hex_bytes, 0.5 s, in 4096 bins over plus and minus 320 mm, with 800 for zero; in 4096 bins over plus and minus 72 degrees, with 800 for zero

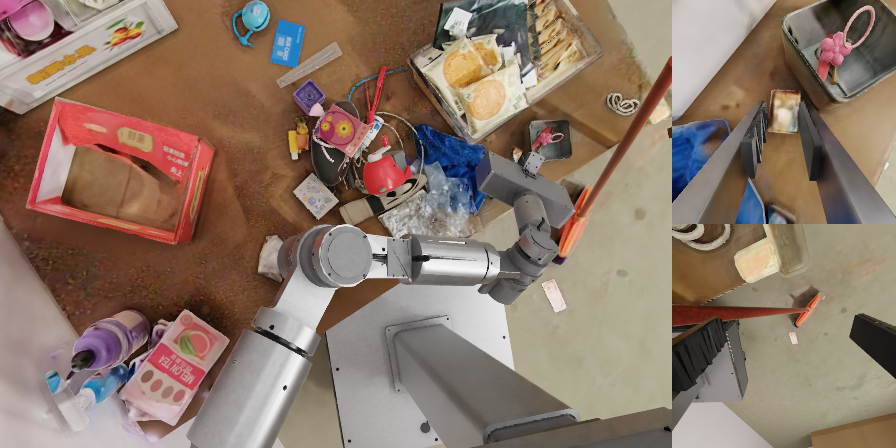R 797 877 200, 0 100 -3, 98 1 18, 96. L 439 921 140, 25 79 56, 91 0 -42, 22. Camera 960, 8 100 1, 100 -8 0

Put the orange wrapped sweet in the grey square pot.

800800800800800800002800801787800800800E05
